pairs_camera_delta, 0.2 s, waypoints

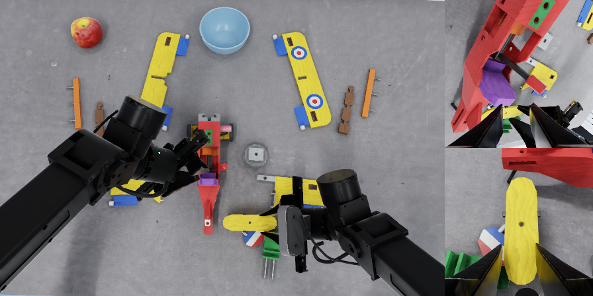R 88 149 708, -70 13 70, 0 -98 19, 31. L -42 47 649, 59 18 78, 70 -60 -39, 24. Camera 766, 0 -32 -95

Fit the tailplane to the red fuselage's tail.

R: position x=+0 y=+0 z=-1 rotation rx=+0.0 ry=+0.2 rz=+0.0 grip=-11 | L: position x=+0 y=-5 z=-2 rotation rx=+7.4 ry=+4.6 rz=+8.5 grip=+1
